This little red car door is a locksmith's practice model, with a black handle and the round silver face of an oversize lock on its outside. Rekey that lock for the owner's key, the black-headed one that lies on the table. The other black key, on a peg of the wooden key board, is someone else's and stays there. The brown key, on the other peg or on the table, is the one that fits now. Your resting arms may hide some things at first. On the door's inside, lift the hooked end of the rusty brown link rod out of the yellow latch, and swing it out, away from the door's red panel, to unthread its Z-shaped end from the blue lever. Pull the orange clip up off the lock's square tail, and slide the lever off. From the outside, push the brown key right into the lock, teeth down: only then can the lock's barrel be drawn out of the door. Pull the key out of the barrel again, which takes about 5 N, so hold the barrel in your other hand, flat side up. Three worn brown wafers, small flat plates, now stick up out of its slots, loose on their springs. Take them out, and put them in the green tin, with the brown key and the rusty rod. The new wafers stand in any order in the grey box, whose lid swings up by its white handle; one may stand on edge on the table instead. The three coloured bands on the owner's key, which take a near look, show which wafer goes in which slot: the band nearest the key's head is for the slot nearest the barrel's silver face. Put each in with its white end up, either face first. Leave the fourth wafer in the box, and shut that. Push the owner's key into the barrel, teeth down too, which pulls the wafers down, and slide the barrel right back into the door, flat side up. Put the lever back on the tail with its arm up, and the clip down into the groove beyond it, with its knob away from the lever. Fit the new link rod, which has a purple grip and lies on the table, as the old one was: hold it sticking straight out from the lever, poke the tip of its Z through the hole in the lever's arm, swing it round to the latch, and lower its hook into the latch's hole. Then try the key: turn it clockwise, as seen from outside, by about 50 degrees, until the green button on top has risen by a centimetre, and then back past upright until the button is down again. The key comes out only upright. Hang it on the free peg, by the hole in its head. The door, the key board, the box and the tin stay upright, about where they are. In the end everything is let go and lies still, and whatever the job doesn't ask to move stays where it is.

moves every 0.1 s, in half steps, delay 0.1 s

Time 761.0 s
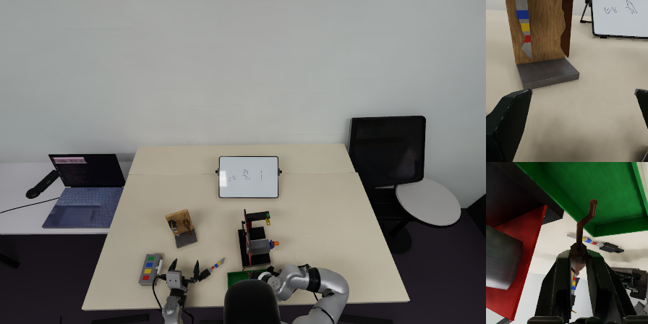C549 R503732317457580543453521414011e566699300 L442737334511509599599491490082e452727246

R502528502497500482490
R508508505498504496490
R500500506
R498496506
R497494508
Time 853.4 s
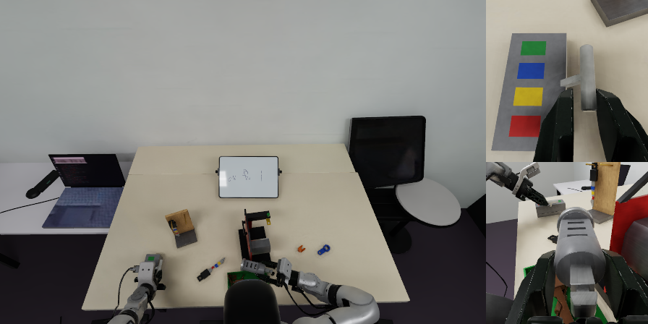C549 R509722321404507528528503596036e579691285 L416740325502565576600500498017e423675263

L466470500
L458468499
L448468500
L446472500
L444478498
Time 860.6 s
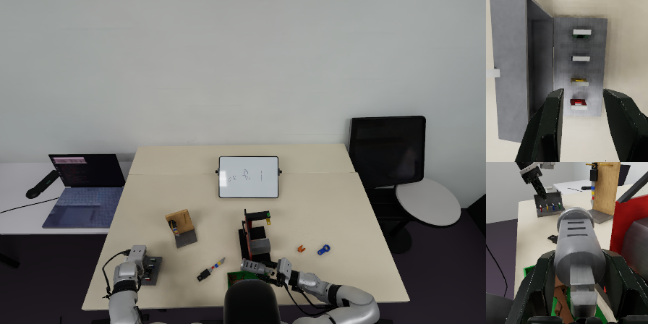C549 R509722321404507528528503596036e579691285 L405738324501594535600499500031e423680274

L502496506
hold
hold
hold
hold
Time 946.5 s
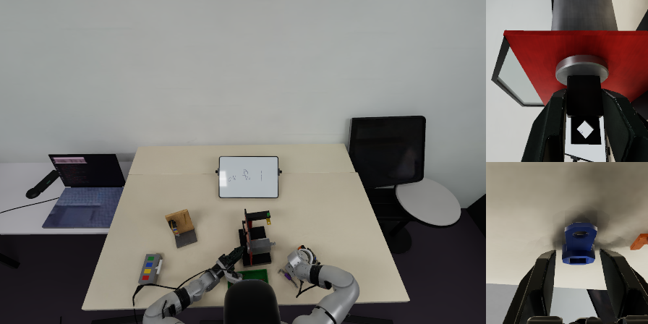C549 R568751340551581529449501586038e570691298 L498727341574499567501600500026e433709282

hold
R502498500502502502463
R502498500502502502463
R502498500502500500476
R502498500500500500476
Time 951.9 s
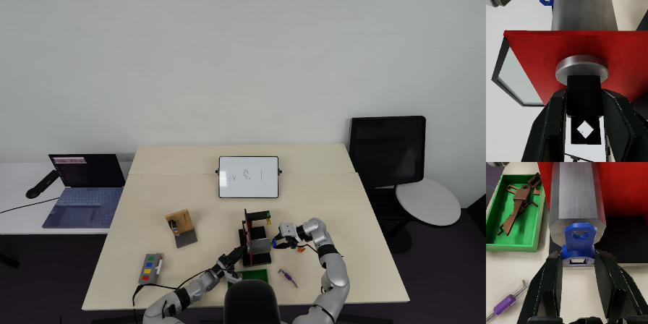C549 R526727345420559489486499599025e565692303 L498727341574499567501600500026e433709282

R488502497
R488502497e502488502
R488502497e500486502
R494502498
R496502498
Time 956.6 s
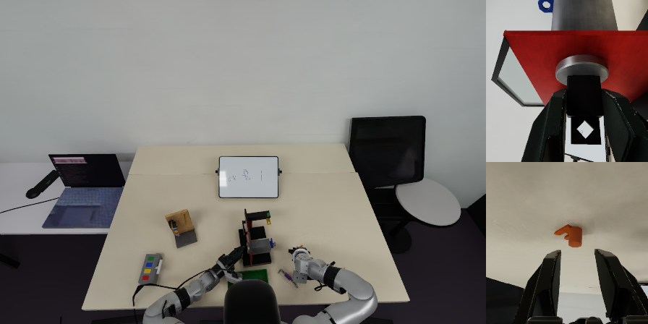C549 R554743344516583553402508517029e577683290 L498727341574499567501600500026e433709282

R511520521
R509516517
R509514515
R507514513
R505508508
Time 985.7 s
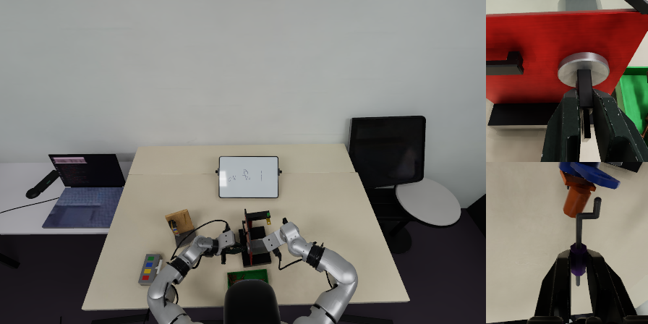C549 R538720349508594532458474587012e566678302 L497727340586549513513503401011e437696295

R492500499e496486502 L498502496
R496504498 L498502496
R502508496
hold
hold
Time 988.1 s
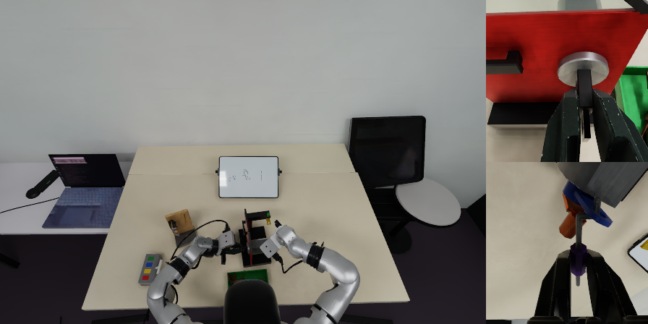C549 R533720349502593536435474571012e566675302 L497727340586549513514503401011e437696295

R487498509507462492490
R489498509505462490490
R489498509503462488490
R492500505501474490490
R492498505503476490490
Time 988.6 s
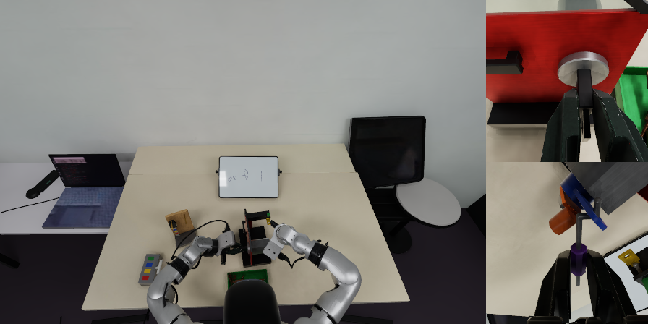C549 R530719351497592540416476549012e567674301 L497727340586549513514502401011e437696295

R489496507505472488490
R489496507505474488490
R489496507509474487490
R489494509511472487490
R489494507511474487490
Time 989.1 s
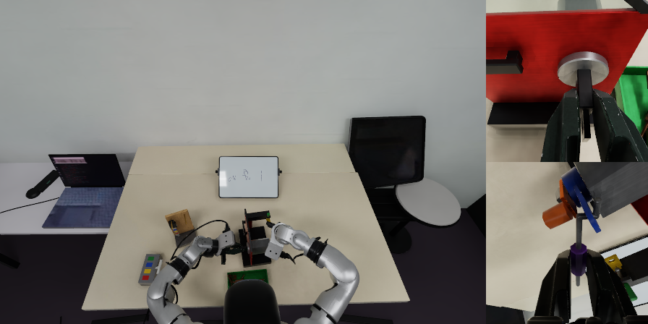C549 R528718353497590543407481532012e566674302 L497727340586549513514502401011e437696295

R487494507509470485490
R487494507509466483490
R490496505507472484490
R492498503507472484490
R488496503507468482490
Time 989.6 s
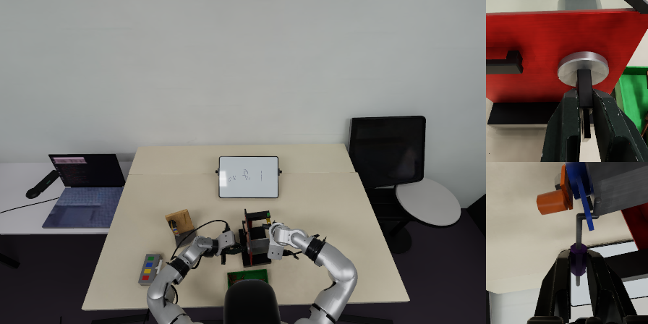C549 R526717354496587549401490510012e564673303 L497727340586549513514502401011e437696295

R490496503505472484490
R492500503501474490490
R492502501498476494490
R494504502492482495490
R496504500488490497490
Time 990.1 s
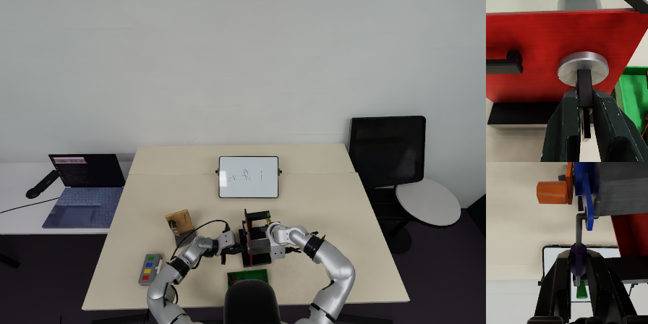C549 R524717355493587549401498489012e563672304 L497727340586549513514502401011e437696295

R500504500490498499490
hold
hold
hold
hold
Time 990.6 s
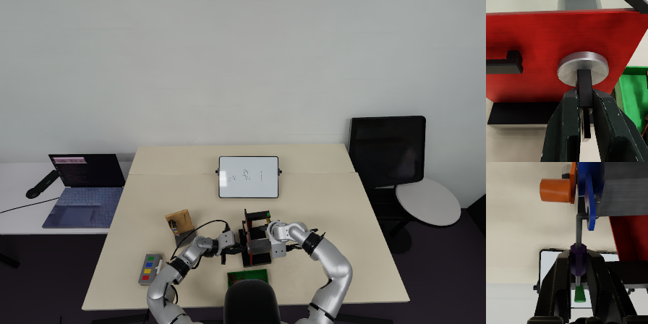C549 R524717355493589546401499487012e561671305 L497727340586549513514502401011e437696295

R498502496496500500490
R496502494492500497490
R498502494494500498490
hold
hold
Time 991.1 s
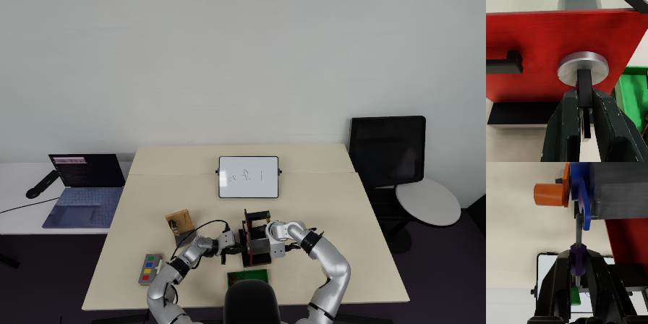C549 R523717354493590543401499486012e560671305 L497727340586549513514502401011e437696295

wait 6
R502500502
R504502502
R504502502
hold
hold
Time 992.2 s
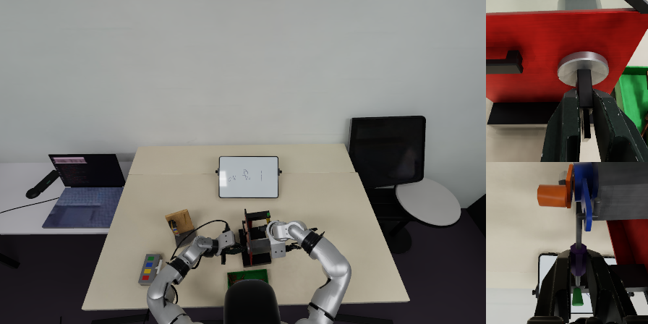C549 R523717354493590543401499487012e560671305 L497727340586549513514502401011e437696295

hold
R502502500496500500490
R502504500494500500490
R500504500492500499490
R496502498490500499490
R496502498490498499490
R496502498490498499490
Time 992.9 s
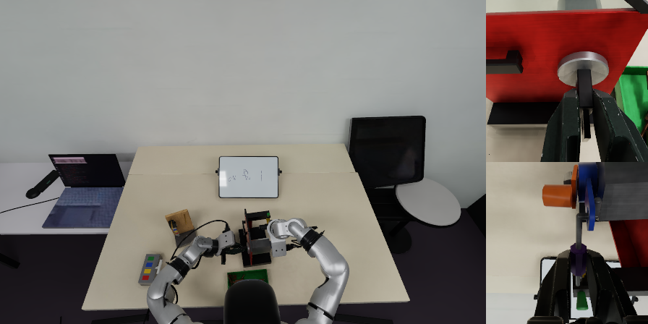C549 R524718355494592539401499487012e559671306 L497727340586549513514502401011e437696295

R498502498492500499490
R498502498492500499490
R498502498492500499490
R498502498490498499490
R498502498490498499490
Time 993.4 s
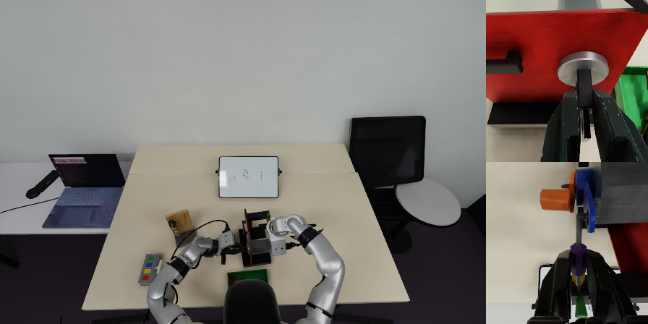C549 R524719354494594533401498487012e556671307 L497727340586549513514502401011e437696295

R498500498488500499490
R498500498490500499490
R498500500490500499490
R498500500492500499490
R500500500492500497490
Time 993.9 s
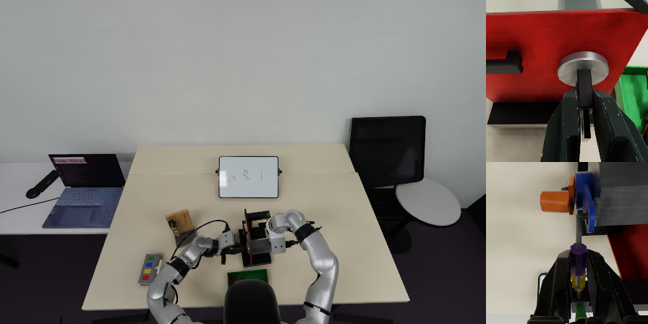C549 R524720354495597525401498487012e552671309 L497727340586549513514502401011e437696295

R498500498492500499490
R498500498492500499490
hold
hold
hold
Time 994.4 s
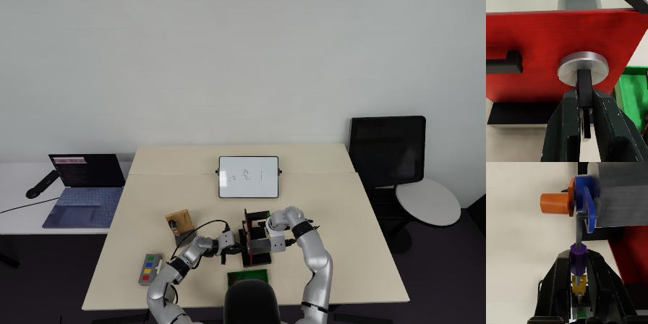C549 R524720354495598520401498488012e549672310 L497727340586549513514502401011e437696295

hold
hold
hold
hold
hold
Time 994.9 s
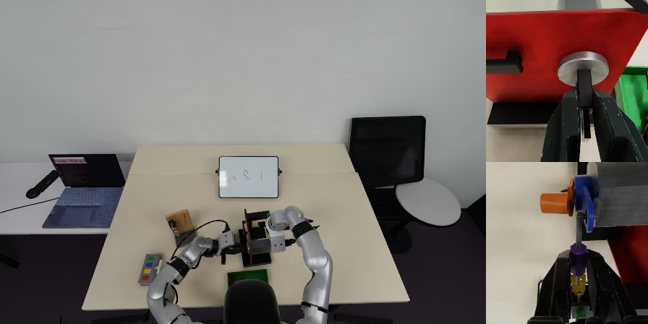C549 R524720354496598520401498488012e548671310 L497727340586549513514502401011e437696295

R500500500500498500514
R500500500500500500512
R502500502500500498510
hold
hold
hold
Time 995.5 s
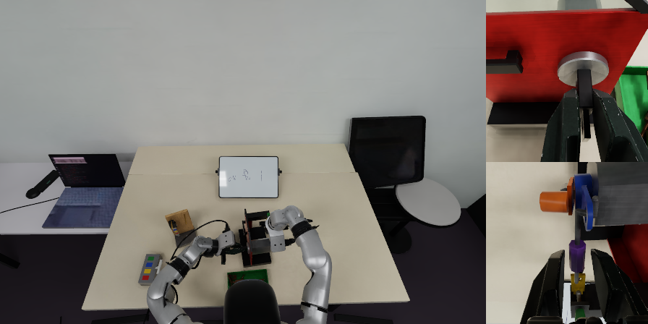C549 R524720354496598520401499487022e548671310 L497727340586549513514502401011e437696295

R502476494
R503452488
R503446486497508512500
R505456484493518522500
R507474490490530531500
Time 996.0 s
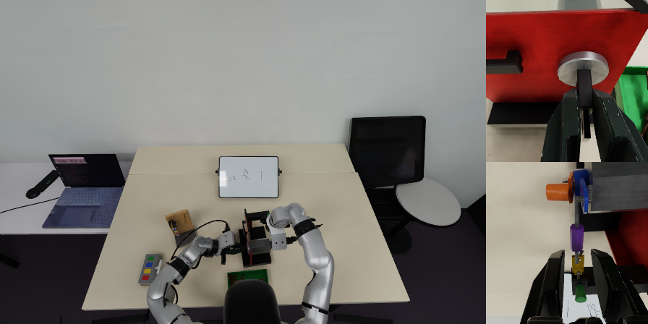C549 R525712353494598521401496490022e549668309 L497727340586549513514502401011e437696295

R504486494487536537500
R502496498488534533500
R502502498488528527500
R500502498490524523500
R504502498490524523500
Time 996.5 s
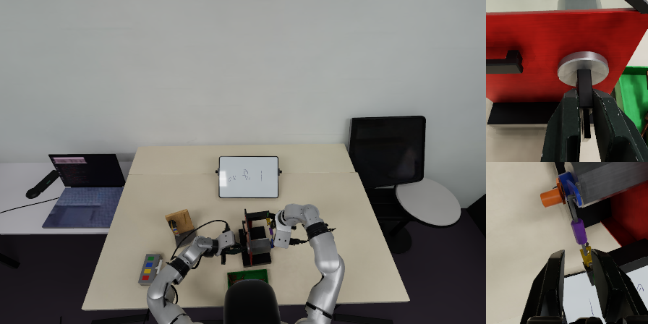C549 R527710353479596517404476514022e556668307 L497727340586549513514502401011e437696295

R506504500488532527500
R506504500484536531500
R508504503482538533500
R508504503482538531500
R508504503482536529500
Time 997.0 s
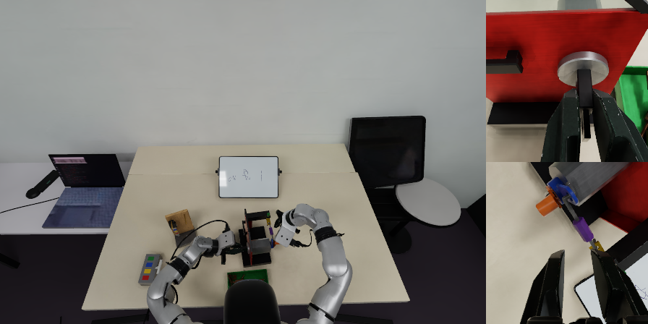C549 R529711353465592515416462540022e561670304 L497727340586549513514502401011e437696295

R508502503484534527500
R508506503480536529500
R514506503476542532500
R516506505469550538500
R520504505465556542500
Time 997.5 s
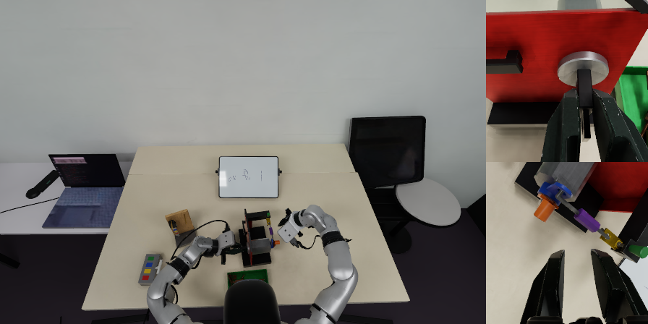C549 R533712353452587514440456567022e565673302 L497727340586549513514502401011e437696295

R514500507467550538500
R512496507472542534500
R504494506485524521500
R502494504493512512500
R500494502500504506500
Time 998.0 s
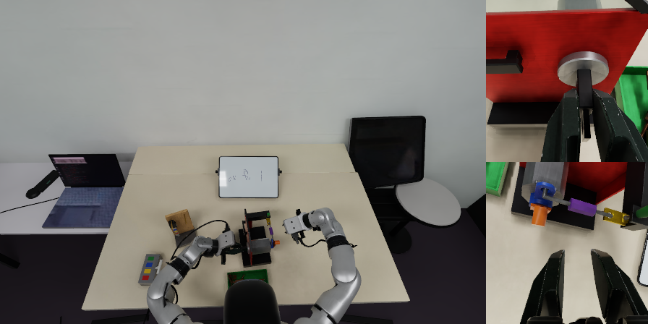C549 R536714354439578514472463588022e567675301 L497727340586549513514502401011e437696295

R500494502
R498494502
R498496502
hold
hold
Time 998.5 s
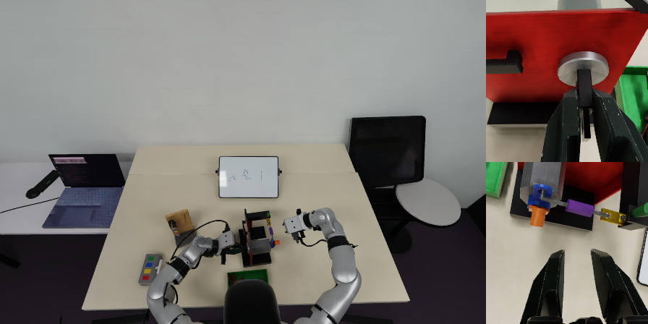C549 R536713354438577514473462589022e567675301 L497727340586549513514502401011e437696295

hold
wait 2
L502500500520500499490
L502500500540500501490
L504498500558500504490
L504498502562500506490
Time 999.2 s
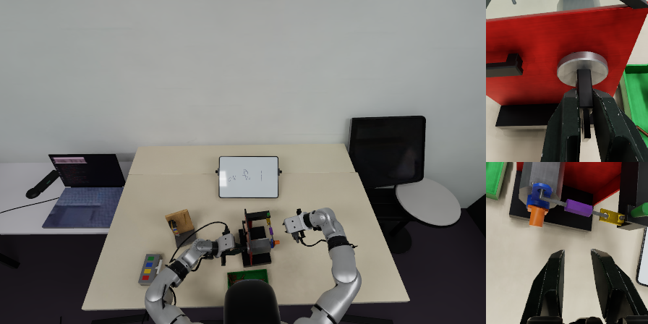C549 R536713354438577515474462589022e567676301 L497727340586547520514515402011e435697293

L504498502564500508490
L504498500564500508490
L504498500564500508490
L504498500564500508490
L504498500556502508490
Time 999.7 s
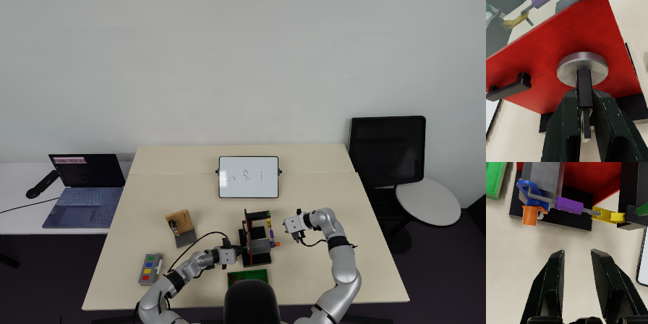C549 R536713354438577515474462589022e567676301 L497727340584538540512557419011e432699288

L504498500550502507490
L504498500532502504490
L504498500516500501490
hold
hold
